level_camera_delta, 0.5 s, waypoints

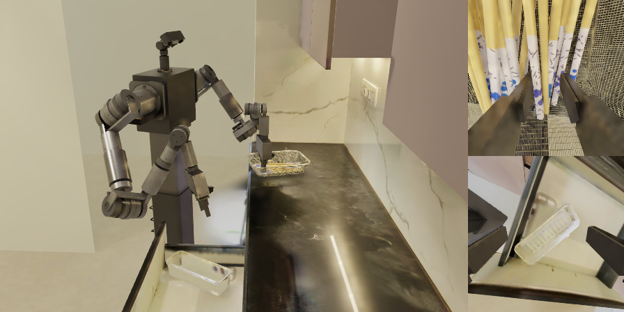R -108 712 1365, 26 96 -12, 31 -20 -93, 80. L 145 753 1882, 1 100 -1, 16 -1 -99, 26. Camera 989, 0 34 94, 100 0 0

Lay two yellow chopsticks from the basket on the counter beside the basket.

R500500500500500500499 L500500500500500500474
